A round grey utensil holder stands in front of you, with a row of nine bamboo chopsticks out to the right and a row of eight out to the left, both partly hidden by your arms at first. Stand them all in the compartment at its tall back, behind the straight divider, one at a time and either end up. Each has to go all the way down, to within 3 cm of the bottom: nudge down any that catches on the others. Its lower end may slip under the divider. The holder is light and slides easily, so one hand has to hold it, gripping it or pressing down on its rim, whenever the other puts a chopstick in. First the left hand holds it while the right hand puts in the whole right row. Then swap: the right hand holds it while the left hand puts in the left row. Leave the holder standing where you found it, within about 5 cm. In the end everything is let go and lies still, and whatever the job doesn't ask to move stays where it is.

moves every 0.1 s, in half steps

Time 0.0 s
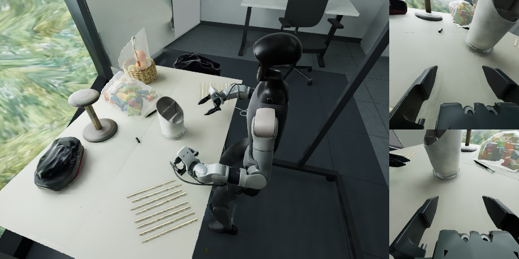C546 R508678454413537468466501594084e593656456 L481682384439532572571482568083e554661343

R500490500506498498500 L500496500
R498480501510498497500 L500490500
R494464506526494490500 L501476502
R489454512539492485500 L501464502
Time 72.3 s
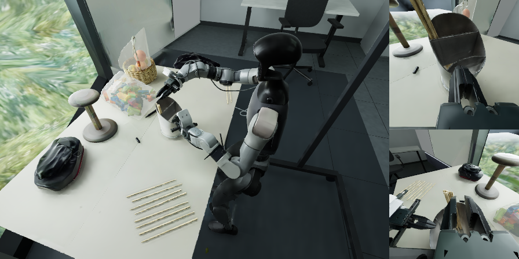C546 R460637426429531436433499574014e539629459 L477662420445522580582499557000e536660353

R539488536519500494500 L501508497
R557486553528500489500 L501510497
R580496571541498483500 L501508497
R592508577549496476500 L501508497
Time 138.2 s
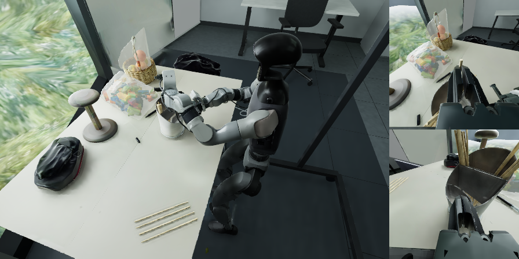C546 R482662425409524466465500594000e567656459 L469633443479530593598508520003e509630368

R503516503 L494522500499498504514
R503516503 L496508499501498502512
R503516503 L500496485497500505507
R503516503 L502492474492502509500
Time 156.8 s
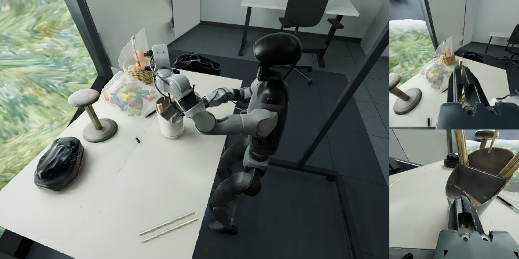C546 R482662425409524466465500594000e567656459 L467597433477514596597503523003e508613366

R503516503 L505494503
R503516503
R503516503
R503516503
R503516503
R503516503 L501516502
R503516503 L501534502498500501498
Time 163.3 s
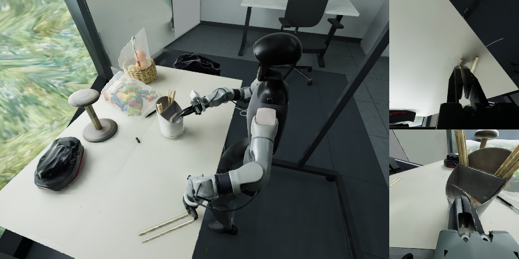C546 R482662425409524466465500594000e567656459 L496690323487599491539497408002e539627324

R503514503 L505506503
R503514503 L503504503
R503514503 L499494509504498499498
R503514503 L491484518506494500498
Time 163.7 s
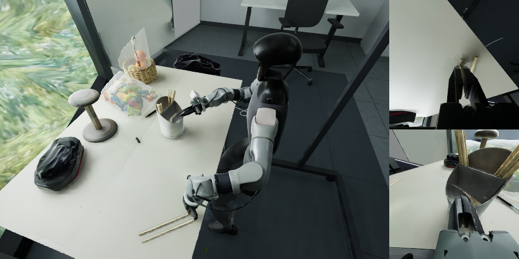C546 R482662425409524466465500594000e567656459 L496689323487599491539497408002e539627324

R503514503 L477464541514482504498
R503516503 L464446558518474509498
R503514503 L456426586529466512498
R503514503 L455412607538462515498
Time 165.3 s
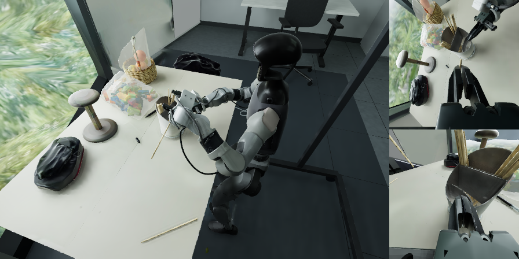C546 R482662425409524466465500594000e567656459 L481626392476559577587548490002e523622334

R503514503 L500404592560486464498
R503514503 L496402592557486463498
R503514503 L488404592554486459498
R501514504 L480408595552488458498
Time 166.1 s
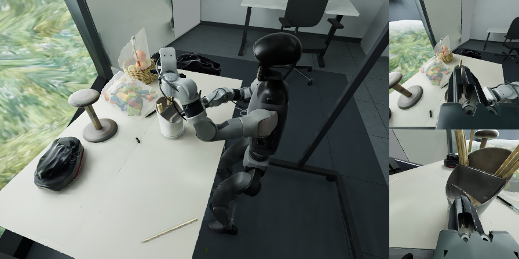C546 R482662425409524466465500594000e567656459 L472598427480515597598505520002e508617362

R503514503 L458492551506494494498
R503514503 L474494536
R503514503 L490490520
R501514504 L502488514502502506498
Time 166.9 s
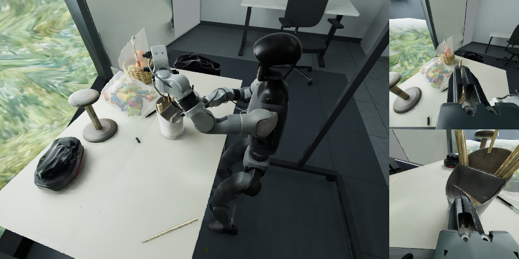C546 R482662425409524466465500594000e567656459 L466598432477514596597501523003e507615368

R503514503 L511488507500504506498
R503514503 L506494504
R503514503 L503496503
R503514503 L503498501
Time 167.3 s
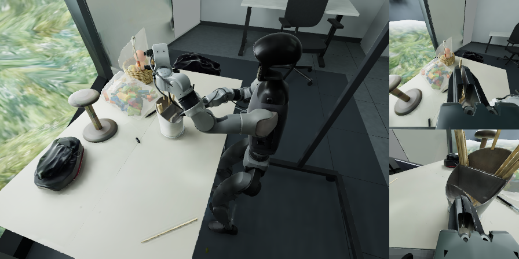C546 R482662425409524466465500594000e567656459 L467597433478514597597503522003e507614369

R503514503
R503514503
R501514504
R503514503
R503516503 L500518500
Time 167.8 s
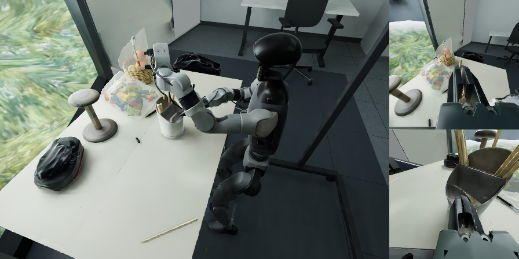C546 R482662425409524466465500594000e567656459 L467597433478514597598504522003e507615368

R503514503 L500534500
R503514503 L502568512492500501498
R503514503 L505592523486500502498
R503514503 L507612535480500504498
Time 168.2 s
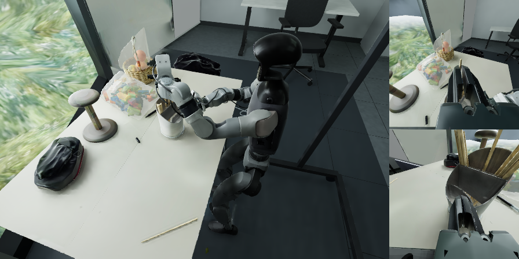C546 R482662425409524466465500594000e567656459 L468612436479520596598504521003e508623368

R503514503 L506616538479498507498
R503514503 L502604533483498506498
R503514503 L500594525487498504498
R503514503 L498566513493498504498
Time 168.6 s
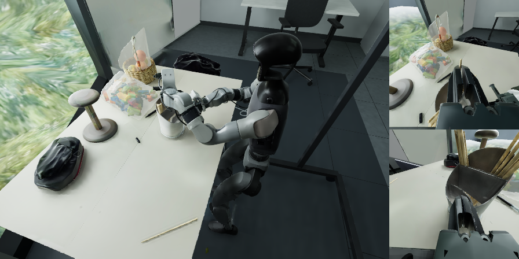C546 R482662425409524466465500594000e567656459 L469631441478529593598508520003e509632370

R503514503 L498544507
R503514503 L496520501499498503514
R503514503 L499506503501500502512
R503514503 L500498487499500504507
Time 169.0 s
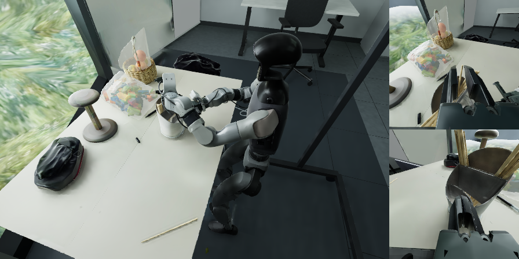C546 R482662425409524466465500594000e567656459 L469635442477530593597509521013e510634369

R503514503 L502494474498502507500
R503514503 L509492443490506516500
R503514503 L513490418485510524500
R503514503 L514500388474514536500
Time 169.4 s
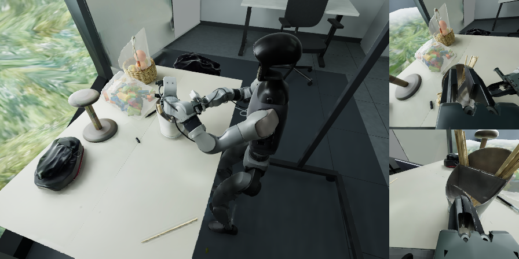C546 R482662425409524466465500594000e567656459 L469634429477535591596522516013e511634359

R503514503 L516508375468520544500
R503514503 L511518366463522548500
R503514503 L510526369461522548500
R503514503 L506530368458520547500
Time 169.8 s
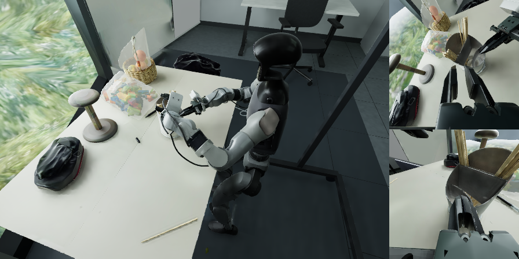C546 R482662425409524466465500594000e567656459 L471640405476551583588548496013e518631342

R503514503 L504532368456518546500
R503514503 L503538367453516543500
R501514504 L503542365452516539500
R503514503 L506544363450516533500
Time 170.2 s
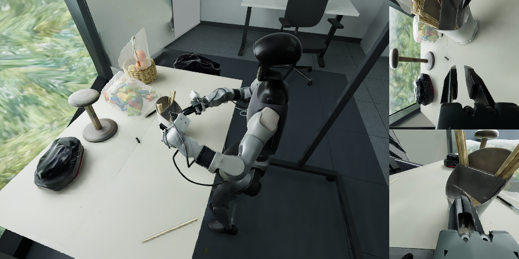C546 R482662425409524466465500594000e567656459 L473650381471568567573561469013e527627331

R503514503 L508546363448514527500
R503514503 L515550363446514522500
R503514503 L517550364445514520500
R503514503 L525552364445516513500
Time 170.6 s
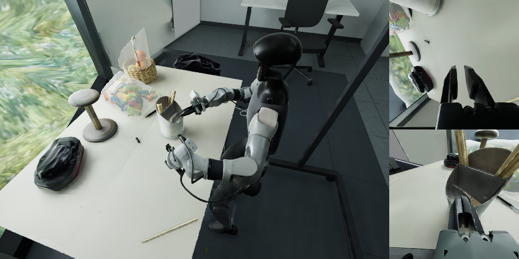C546 R482662425409524466465500594000e567656459 L477662356469585543562552442013e534623326

R503514503 L532552366446518507500
R503514503 L543552366446520501500
R503514503 L552554368444520495500
R503514503 L559552378446522490500
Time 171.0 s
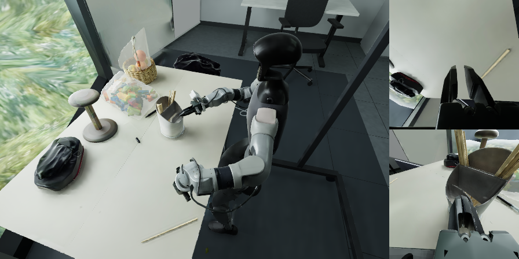C546 R482662425409524466465500594000e567656459 L487673334476596517553528420013e538620324

R503514503 L560548386450524487500e517500493
R503516503 L555542409458524486500e515506493
R503514503 L549538425464520486500
R503514503 L535528451474514490500
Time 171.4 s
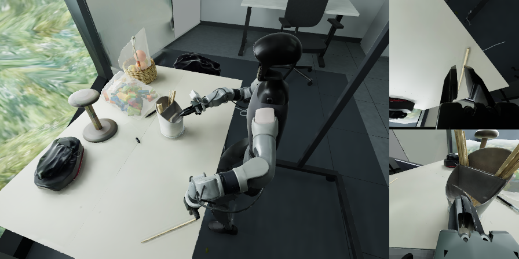C546 R482662425409524466465500594000e567656459 L497682320486599497542503409013e541620323

R503514503 L522520472483508493500
R503514503 L510510484491502497500
R501514504 L506504486
R503514503 L505502488
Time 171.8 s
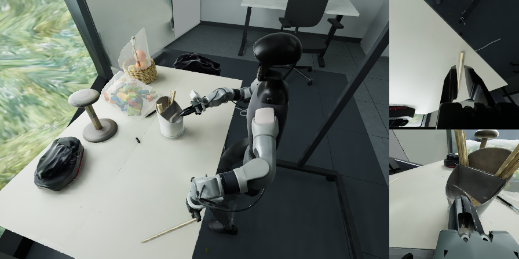C546 R482662425409524466465500594000e567656459 L499684319487599493538498408013e541621323

R503514503 L505500488
R503514503 L503500491
R503514503 L503500489
R503514503 L501498491
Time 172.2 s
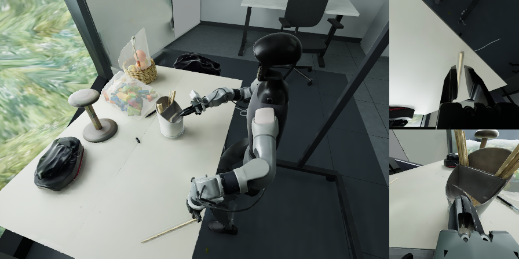C546 R482662425409524466465500594000e567656459 L499684318488599492538497408013e541621323

R503514503 L502498493
R503514503 L499498496
R503514503
R501514504
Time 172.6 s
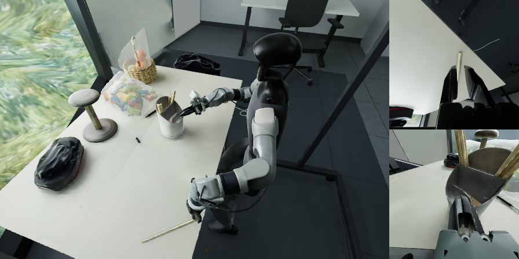C546 R482662425409524466465500594000e567656459 L499684317488599492539497408013e541621323

R503514503
R503514503
R503514503 L502512499
R503514503 L502522499
R503514503 L503530501500498500500
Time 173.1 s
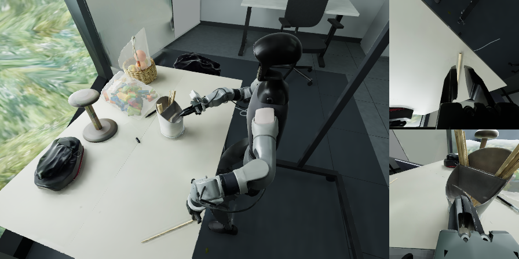C546 R482662425409524466465500594000e567656459 L499686317487599492539497408013e541622323

R503514503 L504532499
R503514503 L502528499
R503514503 L502522499
R503514503 L504514499499500498486
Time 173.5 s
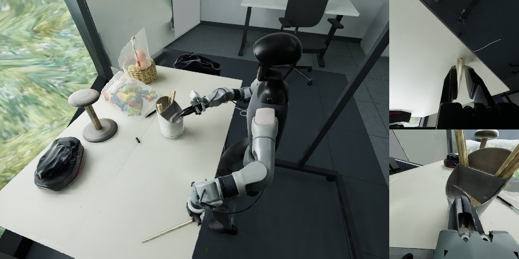C546 R482662425409524466465500594000e567656459 L499690317488599491540497408008e541625323

R503514503 L504508501502500499486
R503514503 L503504501
R503514503 L503504503
R503514503 L503504503
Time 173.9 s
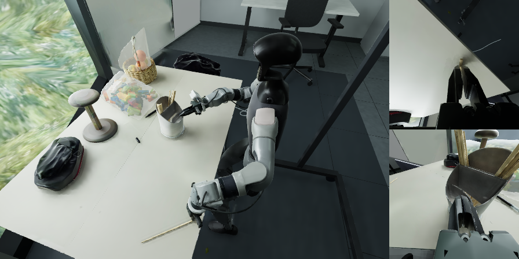C546 R482662425409524466465500594000e567656459 L499690317487599492540497408003e541625323

R503514503 L494494508502496499498
R503514503 L487484513504492501498
R503514503 L472464536511482503498
R503514503 L463448554516474505498
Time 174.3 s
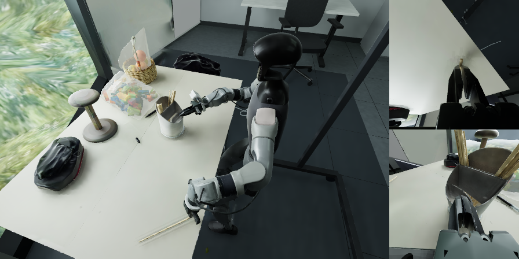C546 R482662425409524466465500594000e567656459 L496686320486599493546500411003e540625324

R503514503 L457428587528466508498
R503514503 L457416608535460510498
R503514503 L460408631545460511498
R503514503 L466406635549462509498
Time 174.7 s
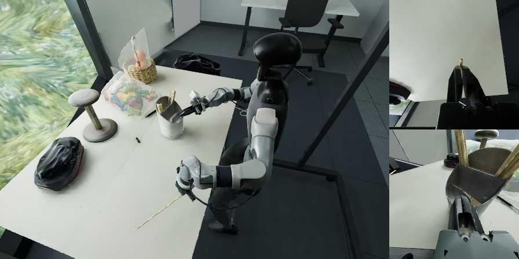C546 R482662425409524466465500594000e567656459 L488673337481598508565518426003e539622324

R503514503 L475404636552466504498
R503514503 L480402635554470504498
R503514503 L488400632556474499498e485472507
R503514503 L493402628559476494498e480472511
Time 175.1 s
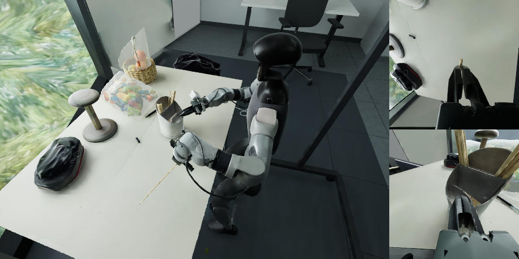C546 R482662425409524466465500594000e567656459 L484655360475591534576540449003e536620325

R503516503 L496404625561478489498
R503514503 L503412621564480484498
R501514504 L505412614562482478498
R503514503 L506410609562484476498
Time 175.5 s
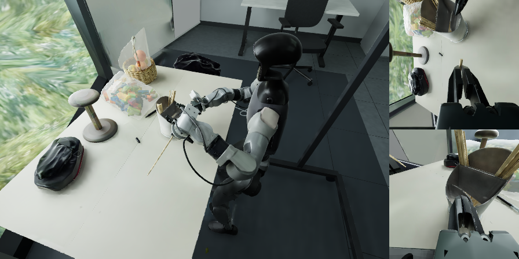C546 R482662425409524466465500594000e567656459 L482637382474573563583550476003e530619329

R503514503 L503408606560484472498
R503514503 L503408602559486468498
R503514503 L498404599559486466498
R503514503 L495404594558486465498
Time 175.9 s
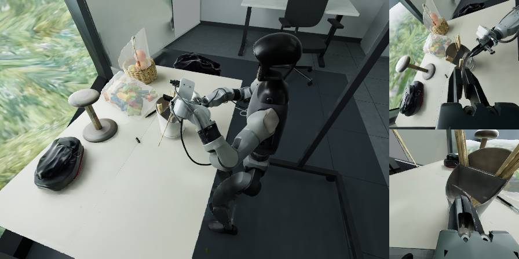C546 R482662425409524466465500594000e567656459 L482619401478549585592540501003e519620338

R503514503 L484402593555486463498
R503514503 L478402593553488464498
R503514503 L462412596548488466498
R503514503 L452422598542490468498
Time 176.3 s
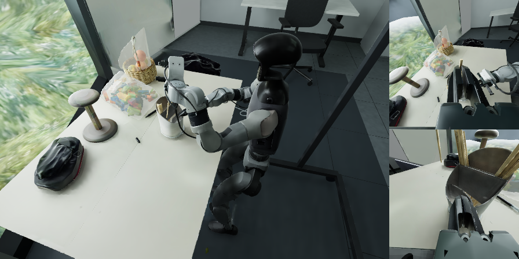C546 R482662425409524466465500594000e567656459 L477602419480524595597516517003e510619353

R503514503 L445446585531492478498
R503514503 L444468573520494485498
R503514503 L455484550511494494498
R503514503 L472488536506498500498
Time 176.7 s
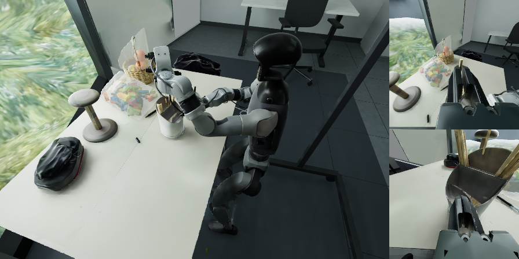C546 R482662425409524466465500594000e567656459 L467599431478515596598501522003e507615366

R503514503 L492488520
R503514503 L502484514502502506498
R503514503 L512482511501504508498
R503514503 L514482512501504508498
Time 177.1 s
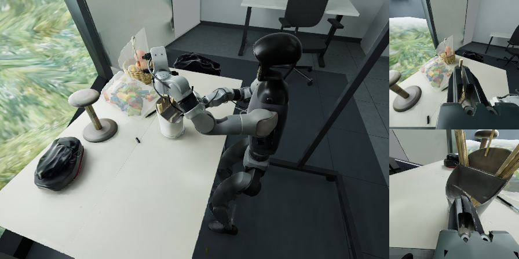C546 R482662425409524466465500594000e567656459 L465599432476515596597500524003e507615367

R503514503 L514482512501504508498
R501514504 L514482512501504508498
R503514503 L511486507502504506498
R503514503 L506490504
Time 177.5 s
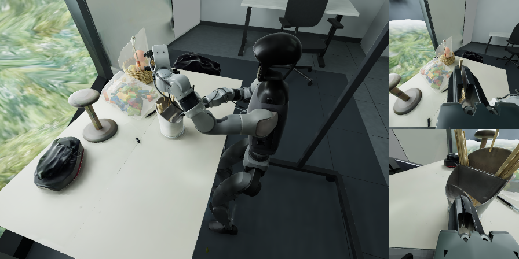C546 R482662425409524466465500594000e567656459 L467598433478513597597503522003e507615368

R503514503 L503494503
R503514503 L503496501
R503514503
R503514503
R503514503 L501518502
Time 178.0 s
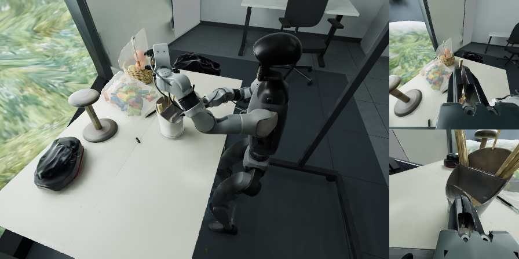C546 R482662425409524466465500594000e567656459 L467597433478513597598503522003e507615368

R503514503 L501534502497500499498
R503514503 L502570514492500501498
R503514503 L504594526486500502498
R501514504 L507614535480500504498
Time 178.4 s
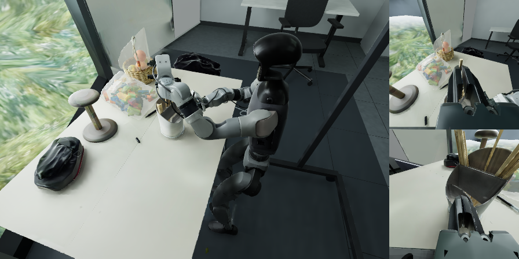C546 R482662425409524466465500594000e567656459 L468612436479520596598503521003e508623368

R503514503 L506618538479498507498
R503514503 L504606532481498506498
R503514503 L502596527485498507498
R503514503 L499566515493500504498
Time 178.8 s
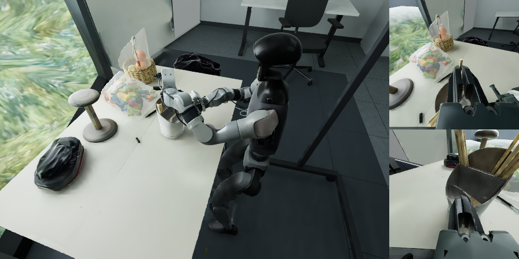C546 R482662425409524466465500594000e567656459 L469631442478529593598508521003e509631369

R503514503 L498544507
R503514503 L496520501501498502514
R503514503 L497512499500498500512
R503514503 L499502492500498500507
